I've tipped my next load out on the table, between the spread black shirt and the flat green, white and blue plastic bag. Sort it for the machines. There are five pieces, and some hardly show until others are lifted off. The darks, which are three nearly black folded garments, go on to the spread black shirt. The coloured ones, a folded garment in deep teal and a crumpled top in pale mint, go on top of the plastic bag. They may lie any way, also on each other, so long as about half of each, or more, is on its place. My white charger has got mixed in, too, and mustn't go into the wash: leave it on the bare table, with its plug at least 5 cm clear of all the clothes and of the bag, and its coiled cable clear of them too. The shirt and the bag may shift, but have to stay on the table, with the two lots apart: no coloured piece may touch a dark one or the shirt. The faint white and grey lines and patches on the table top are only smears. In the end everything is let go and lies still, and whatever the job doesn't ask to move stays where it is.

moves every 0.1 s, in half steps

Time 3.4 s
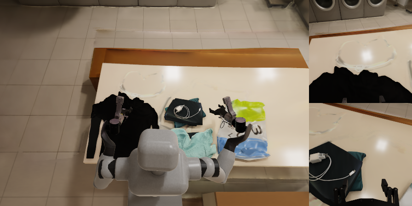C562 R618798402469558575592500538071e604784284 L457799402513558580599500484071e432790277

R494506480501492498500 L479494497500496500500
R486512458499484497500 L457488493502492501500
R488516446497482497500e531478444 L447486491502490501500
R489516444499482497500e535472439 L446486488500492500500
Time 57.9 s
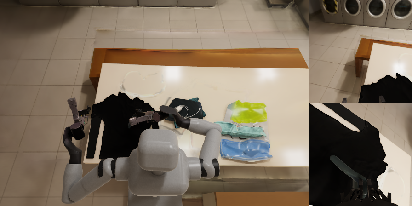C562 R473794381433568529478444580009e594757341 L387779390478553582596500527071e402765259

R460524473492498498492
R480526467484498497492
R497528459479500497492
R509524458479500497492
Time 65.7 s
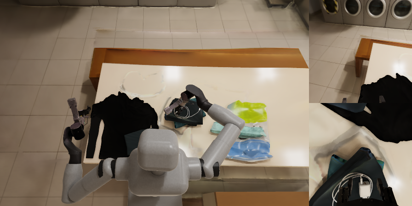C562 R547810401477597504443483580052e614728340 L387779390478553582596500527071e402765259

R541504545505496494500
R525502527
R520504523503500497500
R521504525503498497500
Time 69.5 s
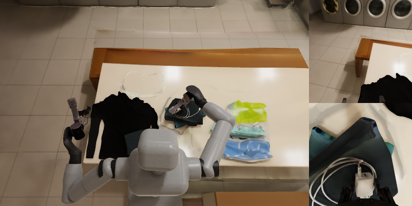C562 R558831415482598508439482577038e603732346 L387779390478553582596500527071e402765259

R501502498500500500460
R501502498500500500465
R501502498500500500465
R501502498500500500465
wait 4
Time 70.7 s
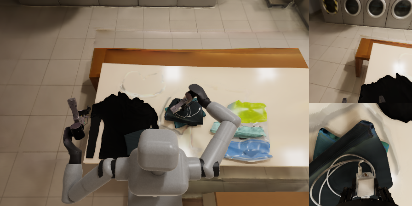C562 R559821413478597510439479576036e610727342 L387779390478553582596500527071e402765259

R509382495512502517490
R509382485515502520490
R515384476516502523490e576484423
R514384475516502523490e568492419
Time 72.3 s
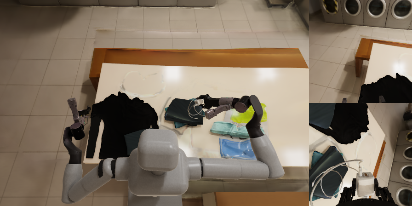C562 R575739380433562540468427560036e640721281 L387779390478553582596500527071e402765259

R534406441516500514490
R531404442516500514490e493500430
R531408442516500514490e490496436
R533420443512500512490
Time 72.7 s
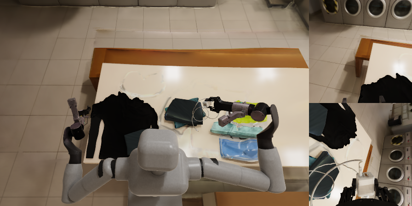C562 R581721367426551544476419553036e639722269 L387779390478553582596500527071e402765259

R528434454510500511490
R525442465511500510490
R513466482506500505490
R506484496e498490490
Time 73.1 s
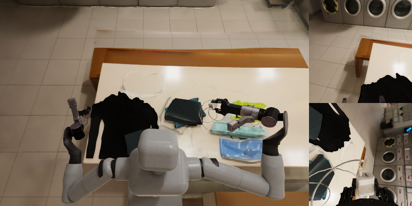C562 R584712361423545546480415549036e638723263 L387779390478553582596500527071e402765259

R501492498e498490495
R502496501
R502496501
R502496501
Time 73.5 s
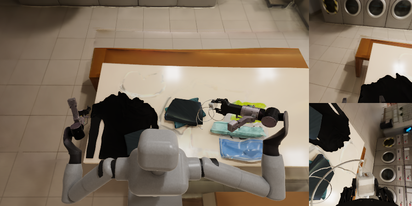C562 R584712361423545546480415549036e638722263 L387779390478553582596500527071e402765259

hold
hold
hold
hold
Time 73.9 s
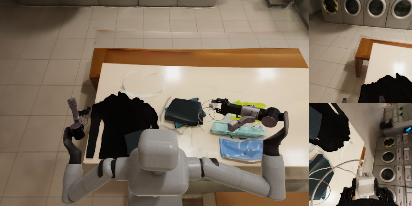C562 R584712362423545546480415549036e638722263 L387779390478553582596500527071e402765259

hold
hold
hold
hold
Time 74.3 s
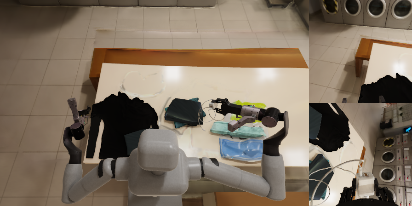C562 R584712361423545546480415549036e638722263 L387779390478553582596500527071e402765259

hold
hold
hold
hold
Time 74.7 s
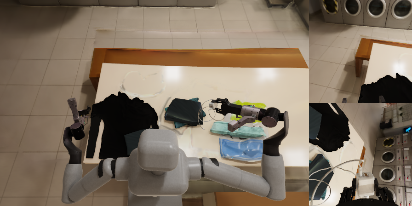C562 R584712361423545546480415549036e638722263 L387779390478553582596500527071e402765259

hold
hold
hold
hold
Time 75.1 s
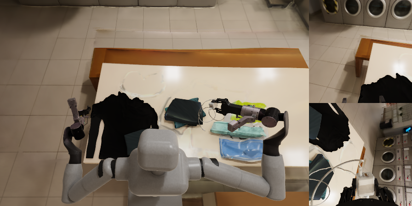C562 R584712361423545546480415549036e638722263 L387779390478553582596500527071e402765259

hold
hold
hold
hold
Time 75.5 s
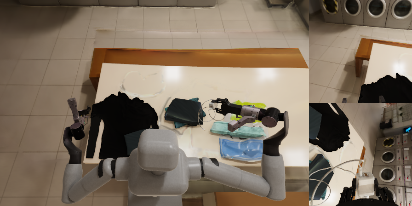C562 R584712361423545546480415549036e638722263 L387779390478553582596500527071e402765259

hold
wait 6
R493520492496498500490
R487542485491496500490
R483556483487496499490
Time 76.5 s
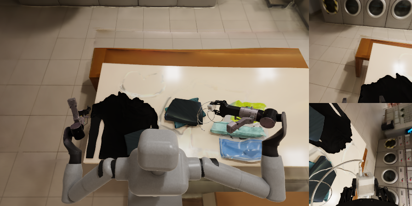C562 R583716360423546543479417551036e637722261 L387779390478553582596500527071e402765259

R483558483487496500490
R484558482487496500490e490478473
R484558482487498500490e489474475
R484560482487498499490
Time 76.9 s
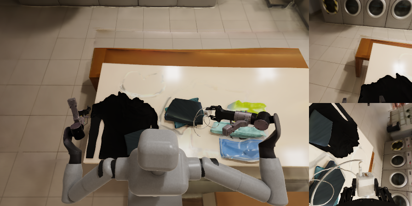C562 R580727357422549538478421557036e635719257 L387779390478553582596500527071e402765259

R484560482487496499490
R485560484485496500490
R485558484484496501490
R485558484482498501490e498476499
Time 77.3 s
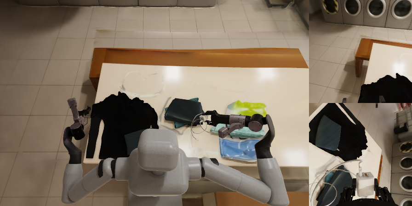C562 R577738354421552531477427564036e635717256 L387779390478553582596500527071e402765259

R484560486480500500490e499472502
R487562485479500497490
R487560485480498500490
R486560487480498500490
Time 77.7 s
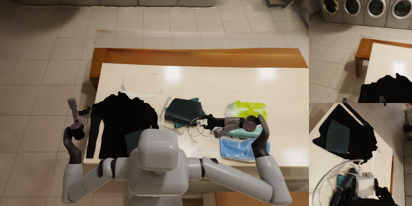C562 R575750352421556525477436573036e635714257 L387779390478553582596500527071e402765259

R485560489480500500490
R484558488482500501490
R484560488483498499490
R485560489482498496490e506486525
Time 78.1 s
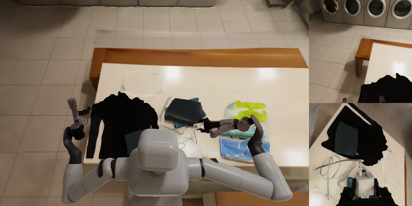C562 R572761350422560518476445580036e637713261 L387779390478553582596500527071e402765259

R485558489481500493490e507486528
R486558487481500489490
R484558488484498488490
R483556490484498486490
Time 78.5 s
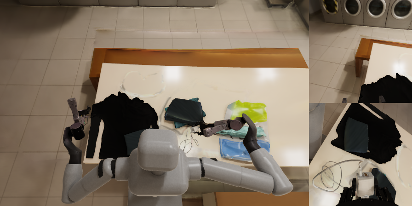C562 R570773349427568511473457586036e638712267 L387779390478553582596500527071e402765259

R483558490484498488490
R482556487484498488490
R484558488484498488490
R484556488484498488490
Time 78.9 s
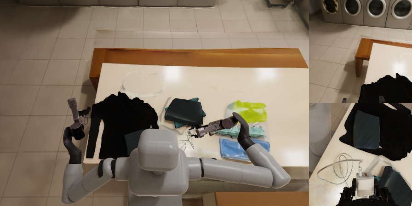C562 R567784348434575503469469590036e640715274 L387779390478553582596500527071e402765259

R484558488484498488490
R485558489484498488490
R485558489484498488490
R485558489484498488490
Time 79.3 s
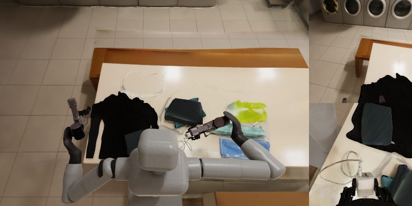C562 R565796347441581494467482592036e641719284 L387779390478553582596500527071e402765259

R485558489483498490490
R485558489486498487490
R485558489492498485490
R485556489496496485490
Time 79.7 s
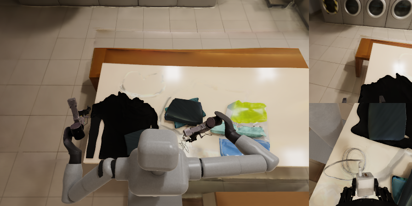C562 R563807346450586488465492593036e640724292 L387779390478553582596500527071e402765259

R485558489499494482490
R485558489501494483490
R482556487503494484490
R484556486501494483490
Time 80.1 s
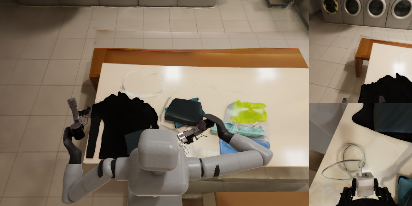C562 R561819345462592490461495592036e638730299 L387779390478553582596500527071e402765259

R483556485501492483490e486544531
R485556489501494483490e484548530
R484556486501494483490
R487554490501494483490
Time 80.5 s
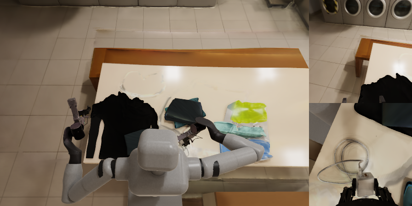C562 R559830345475596491457497590036e635738306 L387779390478553582596500527071e402765259

R488550488500494485490
R493530490500496491490
R494522489498498495490
R498528495501500494490
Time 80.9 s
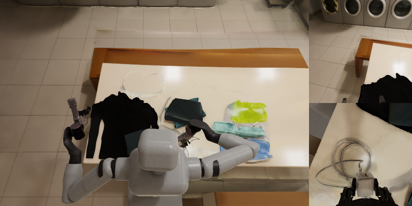C562 R557837344482598492455499590036e632742310 L387779390478553582596500527071e402765259

R499530493501498494490
R501524494
R500520496502498496490
R500512496
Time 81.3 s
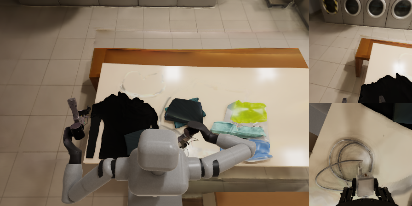C562 R557841344485599493455499589036e631744312 L387779390478553582596500527071e402765259

R499510493
R500512496499500497490
R500516496
R500516496500498496490
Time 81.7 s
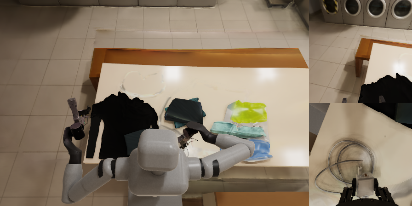C562 R557843344486599494455499589036e630746312 L387779390478553582596500527071e402765259

R503514495
R501506494500498500517
R500504496500500500517
R502502496499500497515
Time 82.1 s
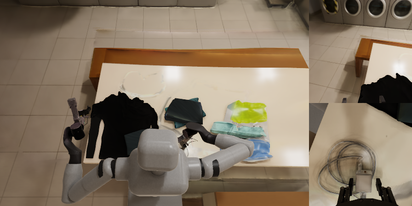C562 R557844344487599494454499589050e630746313 L387779390478553582596500527071e402765259

R502502496
R500500496
hold
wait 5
R500474500
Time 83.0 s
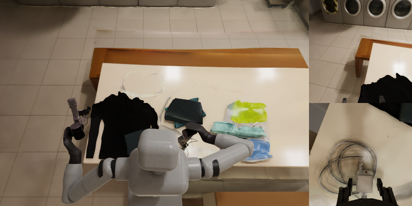C562 R557844343488599493454501589052e630746312 L387779390478553582596500527071e402765259

R500448500
R504428520504508506500
R509420533506516511500
R520428551507524514505
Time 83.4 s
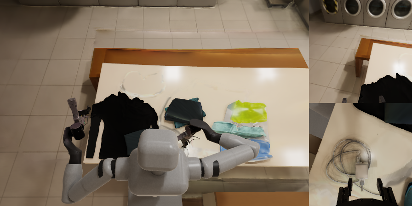C562 R558830346482598495461498592053e633740309 L387779390478553582596500527071e402765259

R522436561508528517505
R526448563508530515505
R525456560507528514500
R523468555505524513500
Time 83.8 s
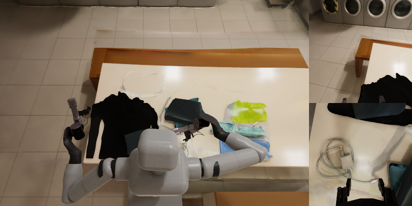C562 R561820357470595503480491598058e637734303 L387779390478553582596500527071e402765259

R523474555506524511500
R523482555506522511500
R521486554506522511500
R522492552504522511500
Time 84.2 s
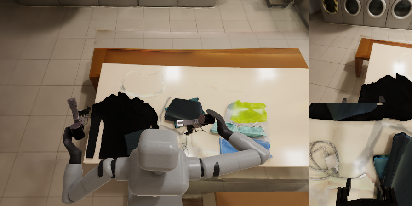C562 R565816367463592511496487599058e638732301 L387779390478553582596500527071e402765259

R522496552504520511500
R515498534502512505500
R512498527502512505500
R508498530501512507500
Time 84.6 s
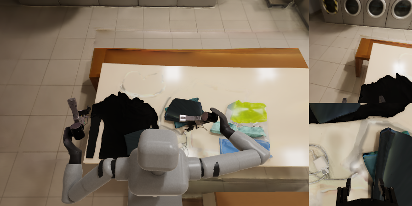C562 R567816374459590516507485599058e638733301 L387779390478553582596500527071e402765259

R514500531502512505500
R509500524503508503500
R507500519503506503500
R505498518502506505500
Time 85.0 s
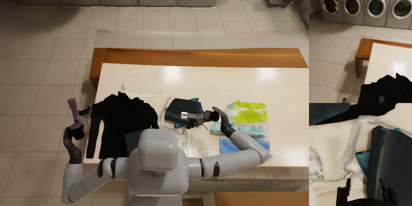C562 R569816378458588519513484598058e637733301 L387779390478553582596500527071e402765259

R506498516501506503500
R506498516501506503500
R504498515501506503500
R506500516501506503500
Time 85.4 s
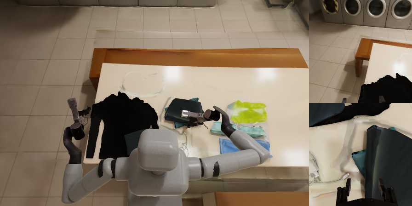C562 R570816381457588521516484597058e637733301 L387779390478553582596500527071e402765259

R504500511
R504500506
R500498504
hold
hold
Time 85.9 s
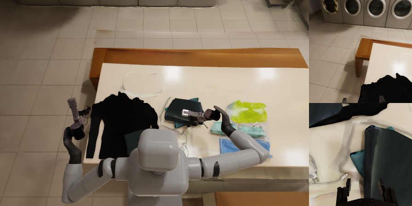C562 R570816382456587522518484597058e637734302 L387779390478553582596500527071e402765259

hold
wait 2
R494516508
R485532517
R481542518
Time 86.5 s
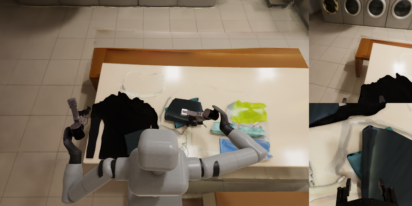C562 R568819385456587523518484597058e636736304 L387779390478553582596500527071e402765259

R480544515
R484544510
R489540506
R495532502
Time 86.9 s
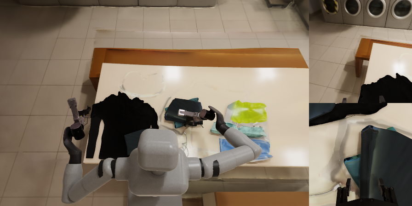C562 R565827387456587522518484597058e633741309 L387779390478553582596500527071e402765259

R498528499
R501524498
R502520496
R499516497
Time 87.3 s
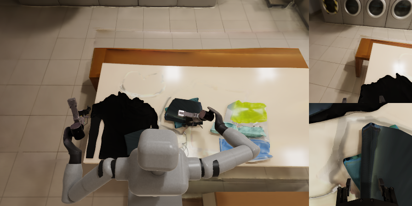C562 R565831388456587522518484597058e632743309 L387779390478553582596500527071e402765259

R499516497
R499514497
R502514496
R502514496
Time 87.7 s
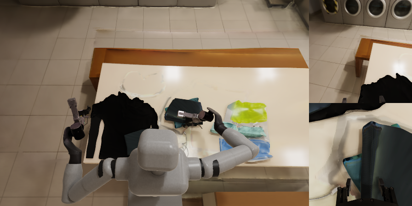C562 R565833388456587522518484597058e632744310 L387779390478553582596500527071e402765259

R502514496
R499508497500500500460
R499504497500500500460
R500504496500500500460
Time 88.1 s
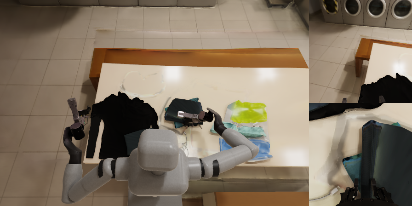C562 R565834388456587523518484597021e632744310 L387779390478553582596500527071e402765259

R500504496500500500473
R500502496500498500486
R499502497500498500492
R499502497500500500492
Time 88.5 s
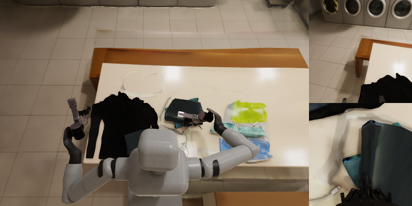C562 R565834388456587523518484597009e632744310 L387779390478553582596500527071e402765259

R501500498500500500492
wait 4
R496472500497500501492
R491442500496498500492
R489404510497496501492
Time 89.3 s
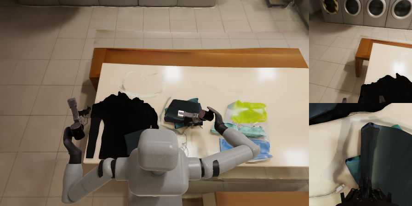C562 R564828386456588519517488598009e632742310 L387779390478553582596500527071e402765259

R485382513498496504492
R479374517498498504492
R473376516498496504492
R457380517500496504492
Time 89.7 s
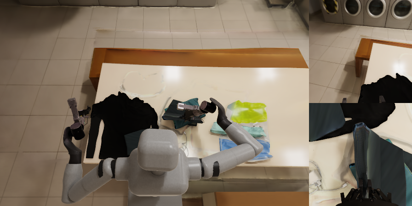C562 R560805386454588513515493599009e633736312 L387779390478553582596500527071e402765259

R447384519498496504492e483498536
R428392517498494504492e474502552
R418398519499496506492
R419414518498496504492
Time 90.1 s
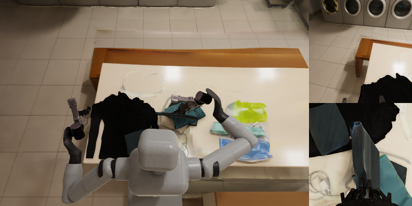C562 R546786388452587508512498599009e628736321 L387779390478553582596500527071e402765259

R425426518498496504492
R435446516
R443462513499498502492
R444474511502496501492e474474537
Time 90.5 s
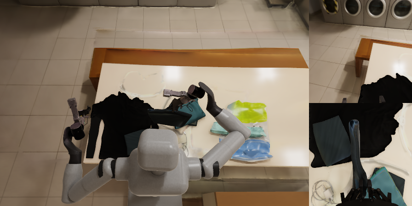C562 R533777389450587505510500599009e621734331 L387779390478553582596500527071e402765259

R443478513508496502492e477472531
R446482512512496499492
R442486511511496501492
R439494507511496501492
